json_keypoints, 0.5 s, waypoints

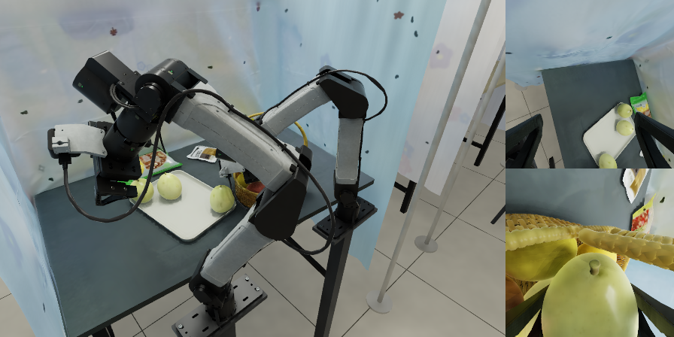R 309 -123 92, 57 -46 -69, 65 -27 71, 73. L 167 354 360, 52 39 -76, 85 -32 42, 98. Camera -384 459 719, 62 -53 -58, -65 -76 -1
{"right": {"points": [241.5, -68.8, 174.7, 278.9, -111.0, 59.0, 339.8, -135.8, 125.4]}, "left": {"points": [104.1, 306.2, 450.4, 216.8, 334.5, 384.2, 116.7, 372.6, 335.0]}}

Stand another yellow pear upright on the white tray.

{"right": {"points": [220.3, -52.9, 207.8, 264.4, -98.0, 97.5, 316.7, -119.5, 158.6]}, "left": {"points": [104.1, 306.4, 450.2, 216.8, 334.8, 384.0, 116.5, 372.8, 334.8]}}
